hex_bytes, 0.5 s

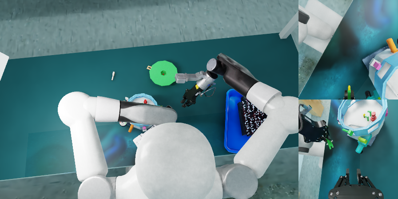R 163 1077 394, -51 77 -37, -15 34 93, 20. L 60 1108 259, 3 100 1, -60 1 80, 7. Camera 1260, -1 93 36, 100 1 0

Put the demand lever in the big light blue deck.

800800800800800800B4F8BAB645B57B17584DAFFF
